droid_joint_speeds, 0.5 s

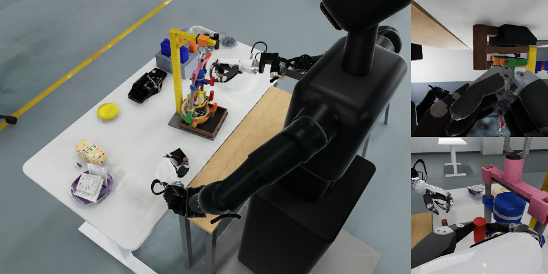R joints 34 -12 39 92 -82 -22 -29, 464 -3 255, 24 95 -22, 97 -24 2, 15, tips -15 126 190, -16 169 200, -26 128 150, -48 134 143, -69 139 137. L joints -31 42 -3 -57 43 14 -40, 389 265 85, 11 -97 -20, 99 11 0, 26, tips 58 132 192, 60 181 201, 60 135 146, 80 139 136, 101 145 128. Camera -145 775 1143, 40 -48 -78, -77 -64 0

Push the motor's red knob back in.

[-0.04, -0.03, -0.01, 0.06, -0.02, -0.02, -0.02, 1.00, 0.000, 0.000, 0.000, 0.000, 0.000, 0.000, 0.000, 0.000, 0.000, 0.000, 0.000, 0.000, 0.000, 0.000, 0.000, 0.00, 0.00, 0.00, 0.00, 0.00, 0.00, 0.00, 0.69, 0.000, 0.000, 0.000, 0.000, 0.000, 0.000, 0.000, 0.000, 0.000, 0.000, 0.000, 0.000, 0.000, 0.000, 0.000]
